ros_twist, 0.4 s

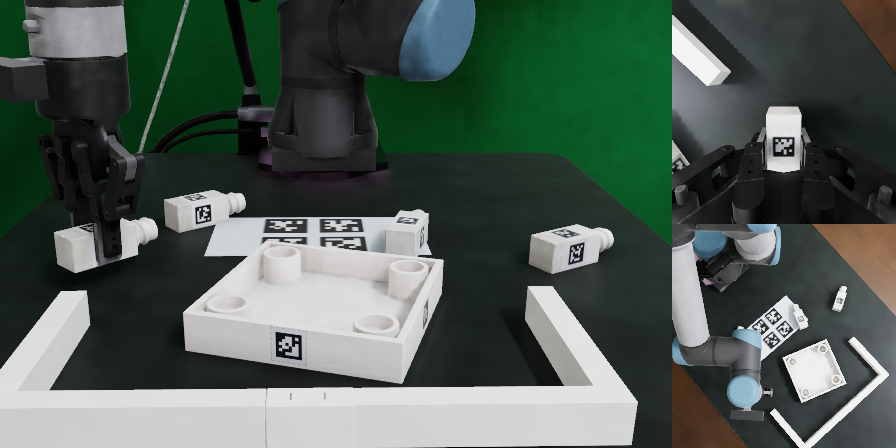R 409 -211 44, 0 0 -100, -72 -70 0, 28. Camera 1064 -34 270, -95 5 -31, 5 100 1

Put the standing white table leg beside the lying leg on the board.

twist: {linear: {x: -0.001, y: -0.001, z: 0.010}, angular: {x: 0.00, y: 0.00, z: 0.00}}
gripper: {position: 0.000}
